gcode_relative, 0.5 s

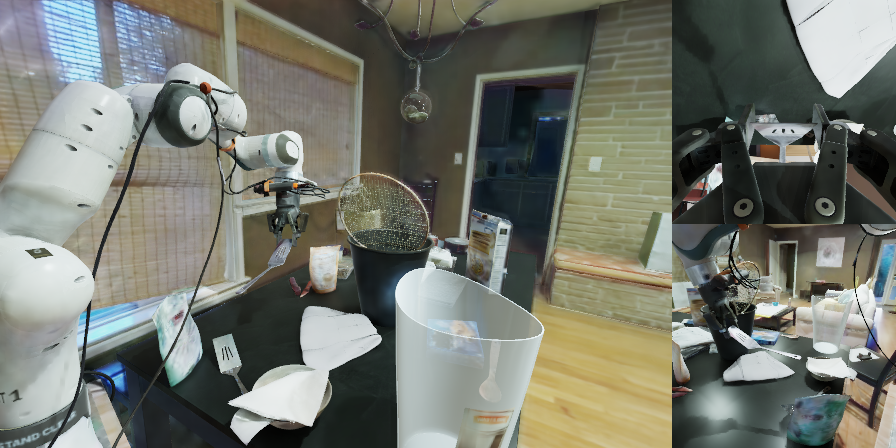R 600 190 269, -22 -22 -95, 38 -92 12, 53. Camera 9 -604 547, 70 68 -21, 70 -71 2

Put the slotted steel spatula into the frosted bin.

G91 G1 X4.6 Y-80.1 Z47.1 A-1.2 B-3.5 C1.1 S12.8
